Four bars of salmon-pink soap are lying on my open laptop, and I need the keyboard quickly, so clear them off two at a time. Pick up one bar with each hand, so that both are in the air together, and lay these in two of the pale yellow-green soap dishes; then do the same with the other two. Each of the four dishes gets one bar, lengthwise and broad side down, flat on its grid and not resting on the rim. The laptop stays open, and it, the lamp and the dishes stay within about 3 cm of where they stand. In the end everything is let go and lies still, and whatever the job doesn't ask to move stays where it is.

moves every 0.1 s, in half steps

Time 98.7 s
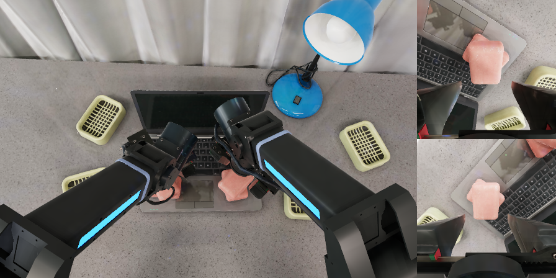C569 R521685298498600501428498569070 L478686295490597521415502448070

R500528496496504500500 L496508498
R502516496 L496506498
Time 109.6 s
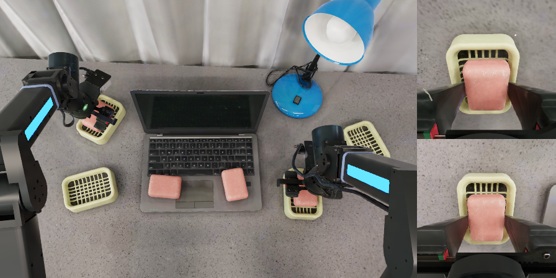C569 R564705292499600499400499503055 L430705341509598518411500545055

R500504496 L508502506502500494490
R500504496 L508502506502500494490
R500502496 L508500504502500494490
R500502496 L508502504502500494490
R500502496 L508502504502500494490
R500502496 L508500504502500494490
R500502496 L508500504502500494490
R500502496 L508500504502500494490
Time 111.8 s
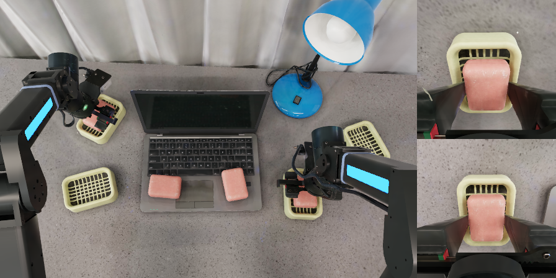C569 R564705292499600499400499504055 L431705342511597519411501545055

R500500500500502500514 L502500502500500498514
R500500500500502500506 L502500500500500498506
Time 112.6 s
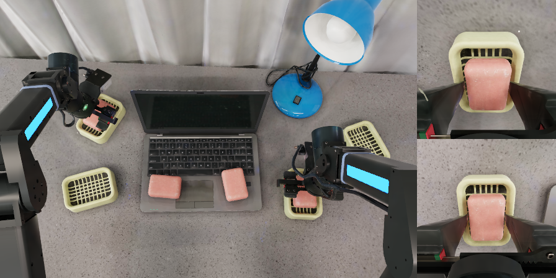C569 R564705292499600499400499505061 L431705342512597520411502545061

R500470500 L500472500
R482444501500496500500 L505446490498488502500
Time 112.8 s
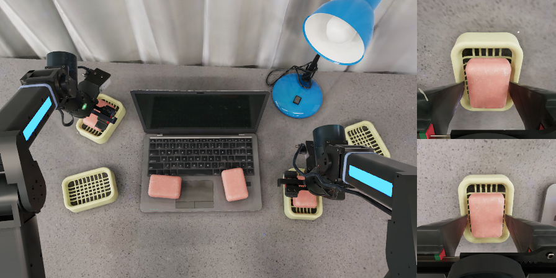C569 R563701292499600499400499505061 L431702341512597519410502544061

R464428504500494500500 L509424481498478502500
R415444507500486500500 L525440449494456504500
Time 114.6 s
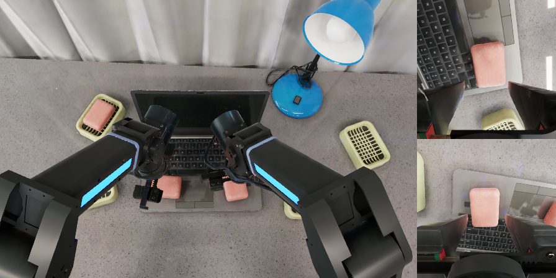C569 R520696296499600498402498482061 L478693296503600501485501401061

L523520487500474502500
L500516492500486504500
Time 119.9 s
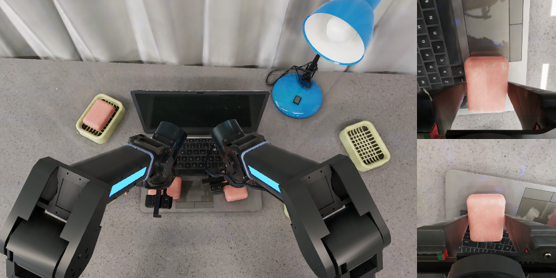C569 R520706296499600499402499481056 L479706294501600501494501400055

R500500500500500500460 L500500500498500500460
R500500500500500500460 L500500500498500500460
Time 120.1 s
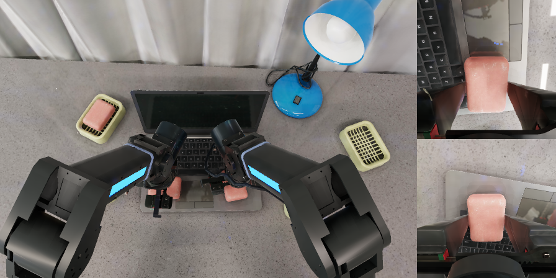C569 R520706296499600499402498481055 L479706294501600501494501400055

R500500502500500500460 L500500500500500500460
R500500502500500500460
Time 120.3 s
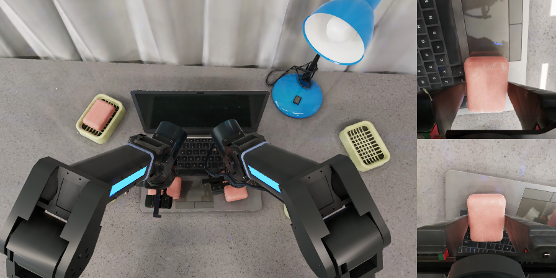C569 R520706296499600499402498481055 L479706294501600501494501400055

R500484500 L500486500
R500468500 L500472500
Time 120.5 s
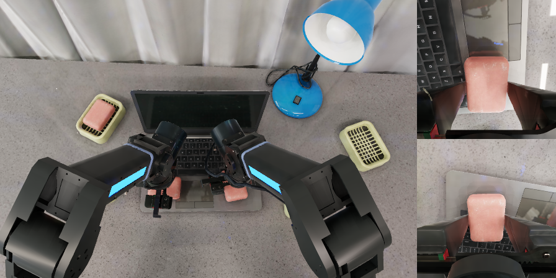C569 R520705296499600498402499481055 L479705294501600501494501400055

R512438503 L494444502500498500490
R524416503500498500490 L486424501500496500490
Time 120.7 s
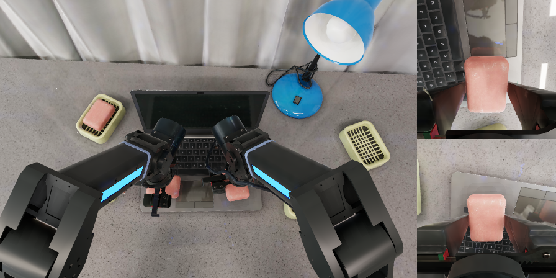C569 R521699295499600498402498482055 L478699294501600501494501400055

R574426504502494500490 L442428501500486500490
R616448501500492498490 L400444498498478500490
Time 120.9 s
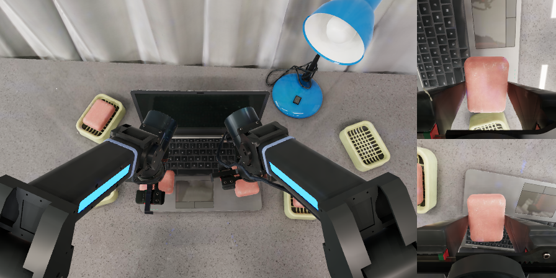C569 R528692296497600499402497481055 L473692294501600502500502400055

R644480501500492496490 L372474494496472500490
R646494501500488496490 L366492496498472500490
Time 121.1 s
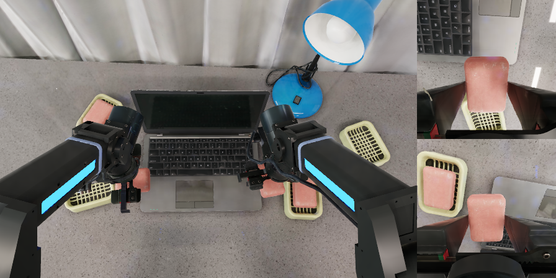C569 R543690295498600497402498480055 L459690294500600500511500401055

R644500508502486498490 L372504496500474498490
R645500517504484498490 L374508503502474498490
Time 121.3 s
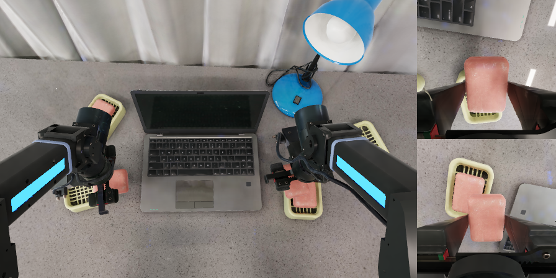C569 R557691296499600497403498478055 L446691293500600500520500402055

R642500530504484498490 L393516506502480498490
R638502542502484498490 L416524505502488498490
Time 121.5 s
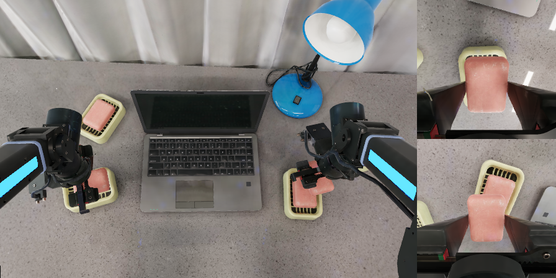C569 R571691299499600499403499475055 L436692293500600500528500404055

R631502560502484500490 L454530503
R624502569500484500490 L482532503502498498490
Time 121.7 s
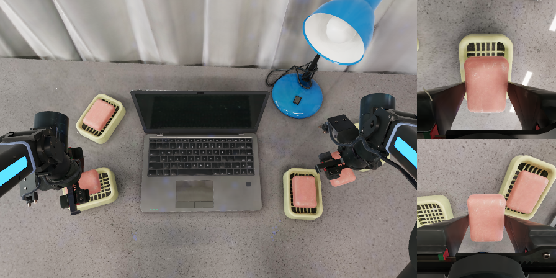C569 R584691305499600499404499472055 L431696293500600500529500404055

R616504579500486500490 L500520506
R607506582498486500490 L502506506
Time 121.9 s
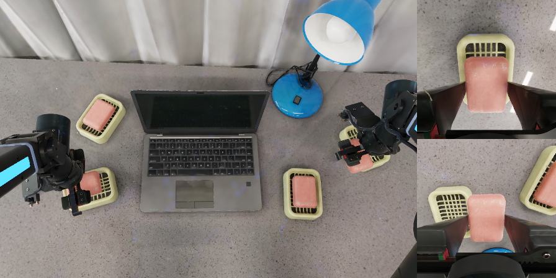C569 R596692314500600500405500469055 L431697293500600500529500404055

R590516569498488500490 L502500504
R577524557496492502490
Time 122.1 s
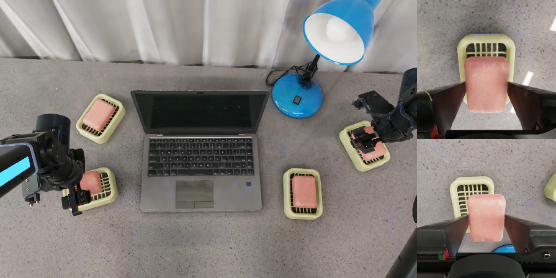C569 R605693321500600501406500467055 L431697293500600501529500404055

R544532531496494502490 L502498504
R517536509 L502498504
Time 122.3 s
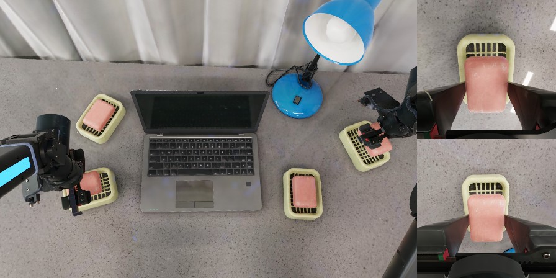C569 R609696324500600500406500466055 L431697293500600501529500404055

R502522502 L502498504
R500508504 L502498504
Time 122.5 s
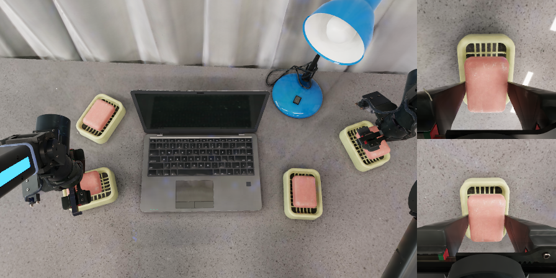C569 R609698323499600498406498466055 L431697293500600501529500404055

R502500506 L502498504
R500500506 L502498504
R500500506 L502498504
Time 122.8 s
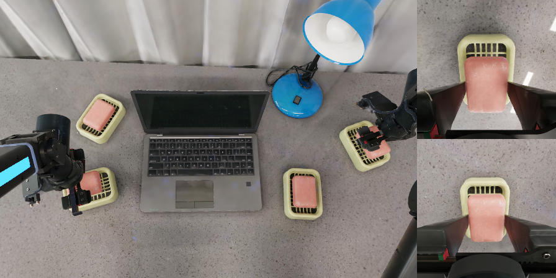C569 R609698323499600498406499465055 L431697293500600501529501404055

R500500506
R500500506
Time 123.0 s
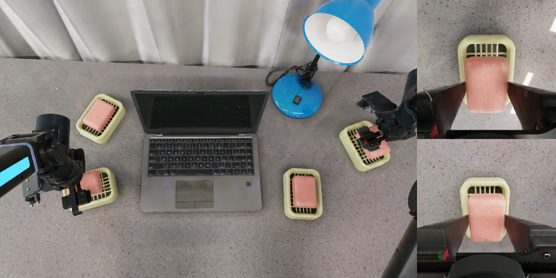C569 R609698323499600498406499465055 L432697293501600501529501404055

R500500506
R500500506
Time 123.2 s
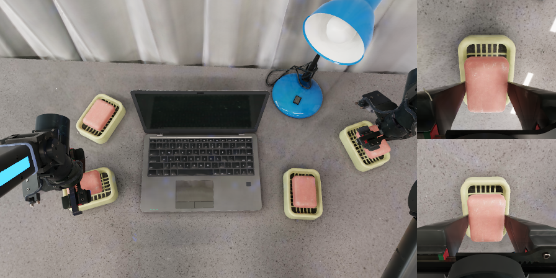C569 R609698323499600498406499465055 L432697293501600501529501404055

hold
hold
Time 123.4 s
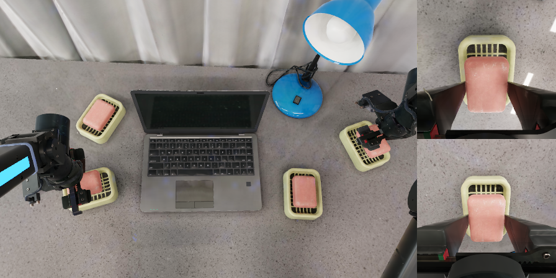C569 R609698323499600499406499465055 L432697293501600501529501404055

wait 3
R500512504 L498512500
R499522510 L496524500500496500490
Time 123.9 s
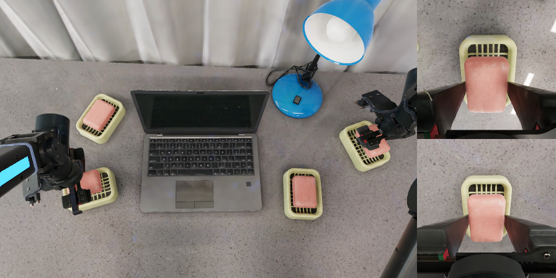C569 R609700324499600499406499465055 L431698294501600502530501404055

R500528508 L498532498
R498528504 L500532496
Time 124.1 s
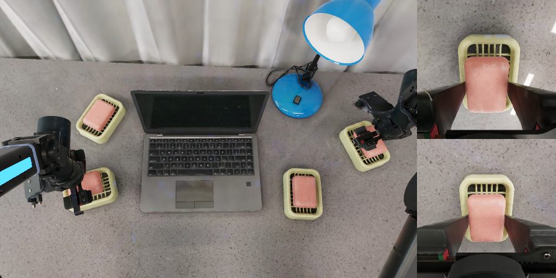C569 R609702324499600498407499465055 L431700294501600502530501405055

R500520502 L500524498
R500516500 L500520498
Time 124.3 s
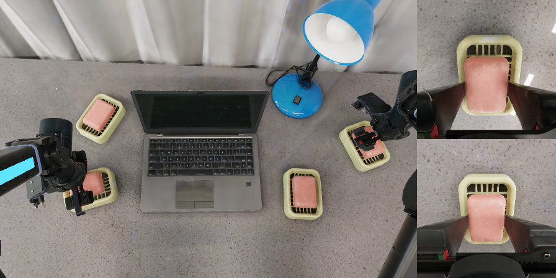C569 R609704325500600499407499464055 L431703294501600502531501405055

R500510498 L500512496
R498506498 L500508496
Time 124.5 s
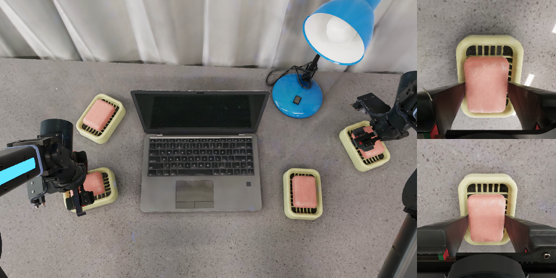C569 R609705325500600499407499464055 L431704294501600502531502405055

R498504496 L500504496
R498502496 L500504496
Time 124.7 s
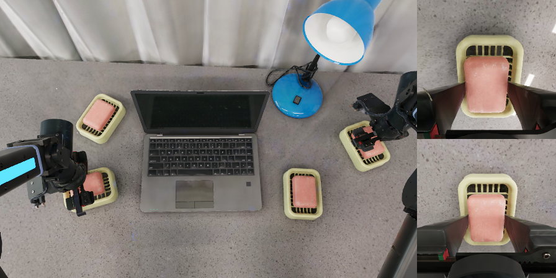C569 R609705325500600499407499464055 L431704294501600502531502405055

R498502496 L500504496
L500504496
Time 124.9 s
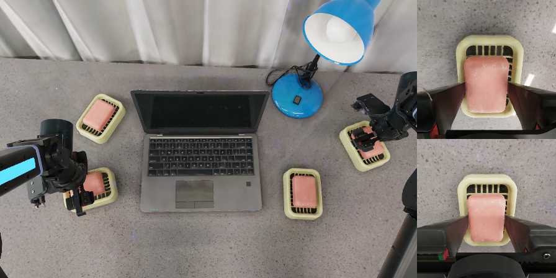C569 R609705325499600499407499464055 L431704294501600502531501405055

L500504496
L500504496
hold
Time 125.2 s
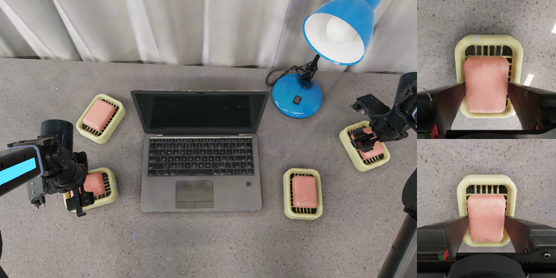C569 R609705325499600499407499464055 L431704294501600501531501405055

hold
hold
hold
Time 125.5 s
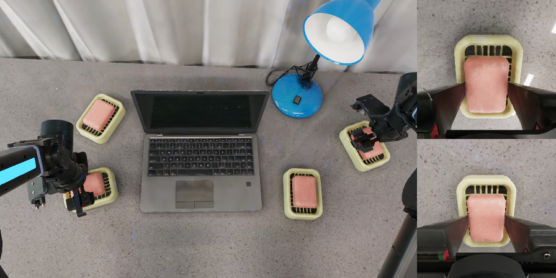C569 R609705325499600499407499464055 L431704294501600501531501405055

R500500500500502500514 L500500500500500500514
R500498500500502500506 L500500500500500500506
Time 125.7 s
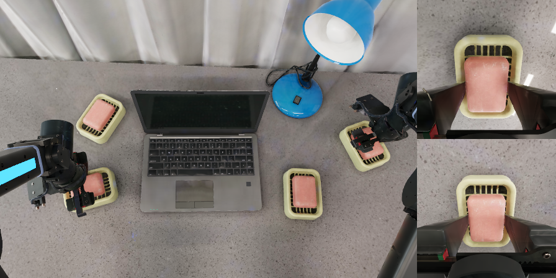C569 R609705325499600499406499465059 L431704293501600501531501405059

R500498502
hold
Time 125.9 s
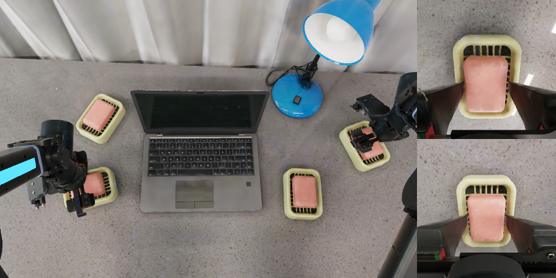C569 R609705325499600499406499465061 L431704294501600501531501405061

hold
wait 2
R500486498 L500486500
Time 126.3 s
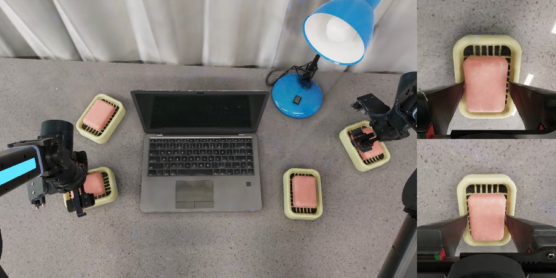C569 R609705325499600499406499465061 L431704293501600501531501405061

R500472498 L500472500
R506442496 L494442496
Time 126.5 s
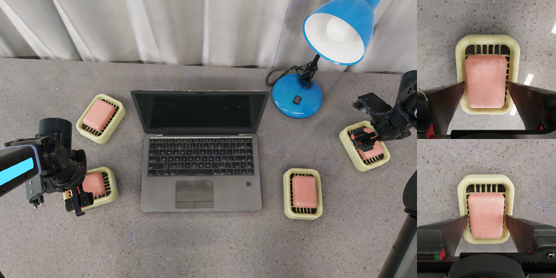C569 R609702325499600499406499465061 L431700294501600502531501405061

R510420493 L491420489
R527416480 L475418475
